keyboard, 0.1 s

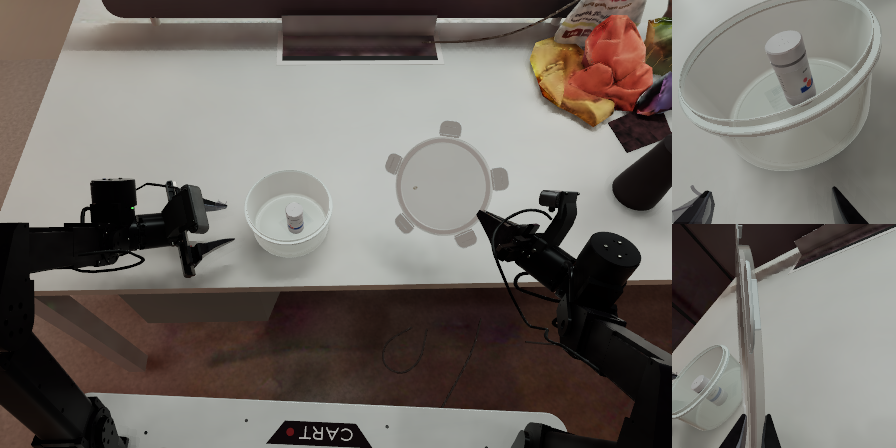R 250 640 377, -60 18 78, 69 61 39, 9. L -188 734 415, 83 42 36, 28 24 -93, 61. Camera 793, 2 87 49, 100 -2 0

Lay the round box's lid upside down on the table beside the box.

R> a1 i6 q2 l7 x9 L> s1 x1
